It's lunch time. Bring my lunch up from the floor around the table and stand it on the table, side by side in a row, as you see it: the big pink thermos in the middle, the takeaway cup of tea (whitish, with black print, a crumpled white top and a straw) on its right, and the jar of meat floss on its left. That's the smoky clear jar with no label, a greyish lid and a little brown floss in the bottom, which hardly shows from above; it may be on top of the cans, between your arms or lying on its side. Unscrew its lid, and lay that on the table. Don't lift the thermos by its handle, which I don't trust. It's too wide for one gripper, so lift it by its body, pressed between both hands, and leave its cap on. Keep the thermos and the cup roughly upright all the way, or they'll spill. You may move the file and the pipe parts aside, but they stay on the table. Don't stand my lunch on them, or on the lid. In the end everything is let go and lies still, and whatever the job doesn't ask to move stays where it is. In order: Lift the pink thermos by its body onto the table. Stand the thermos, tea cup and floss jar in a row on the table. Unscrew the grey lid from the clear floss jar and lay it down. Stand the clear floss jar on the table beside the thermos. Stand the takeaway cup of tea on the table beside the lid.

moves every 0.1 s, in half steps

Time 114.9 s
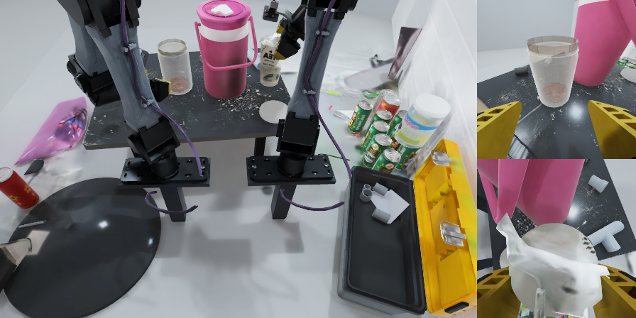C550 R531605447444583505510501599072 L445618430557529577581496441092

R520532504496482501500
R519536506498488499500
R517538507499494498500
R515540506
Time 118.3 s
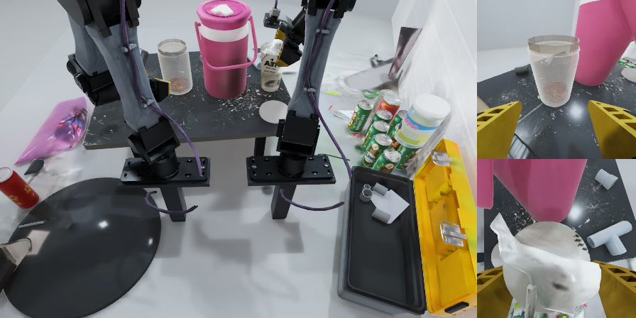C550 R532610448444583502504500600092 L445618430557529577581496441093

R504496499
R509492498498502501500
R516484501
R525476501496504501500
R528470496493506502500
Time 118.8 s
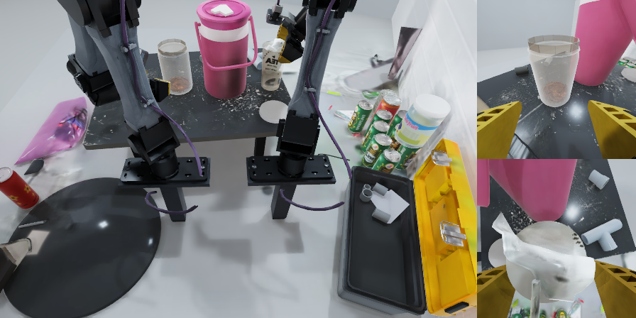C550 R534608451445583505506498600092 L445618430557529577581496441093

R529468488491506502500
R532456483489516503500
R539448480489526503500
R542440479489532503500
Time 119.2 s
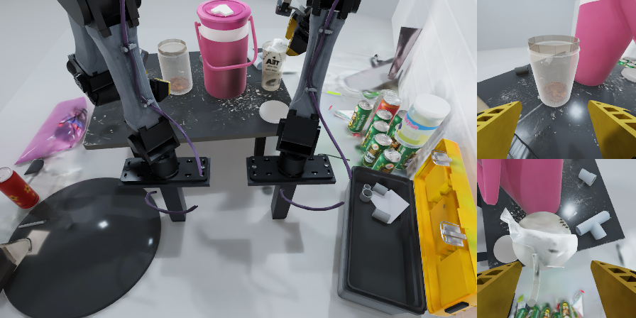C550 R541602452446583510515499599092 L445618430557529577581496441093

R538432478491534502500
R527430479495528503500
R517432478498524501500
R506444479499516502500
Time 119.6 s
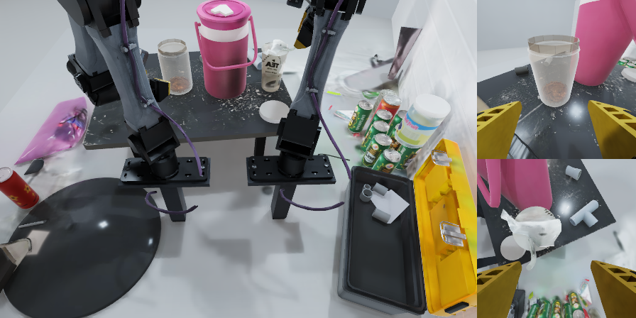C550 R547597451447584515529501596092 L445618430557529577581496441093

R497456480499510502500
R495464482
R494466484
R494468484
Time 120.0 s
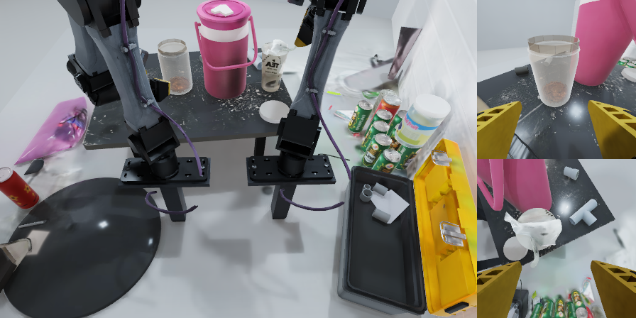C550 R547596451447584515532503595092 L445618430557529577581496441093

R496468486
R496468486
R496468486
R496468486
R496468486
R496468486
R496470486
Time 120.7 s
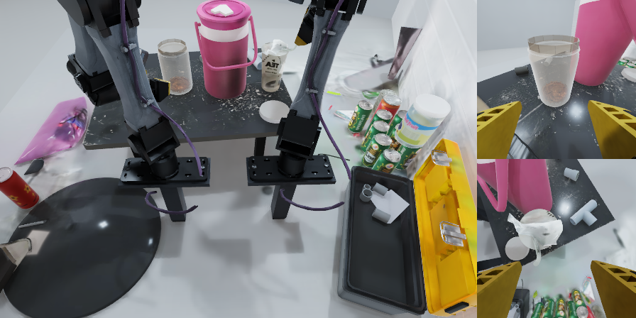C550 R547594450448584516532502595092 L445618430557529577581496441093

R497478491
R495488494
R496498499
hold
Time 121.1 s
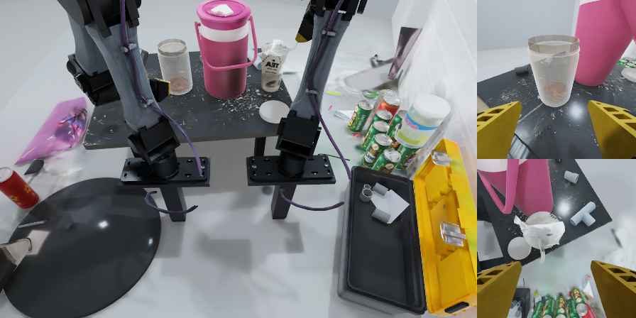C550 R547592449448584516532501595092 L445618430557529577581496441093

hold
hold
hold
hold
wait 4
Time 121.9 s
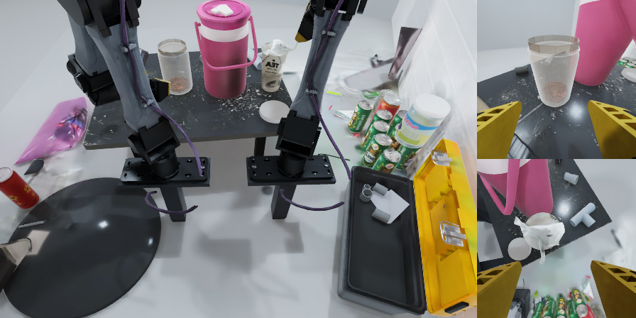C550 R547592449447583517532501595092 L445618430557529577581496441093

hold
hold
hold
hold
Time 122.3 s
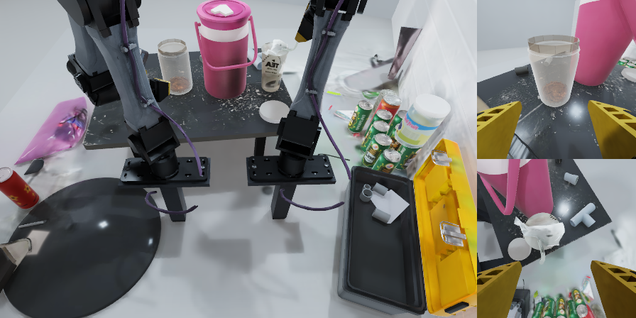C550 R547592449447583517532501595092 L445618430557529577581496441093

done
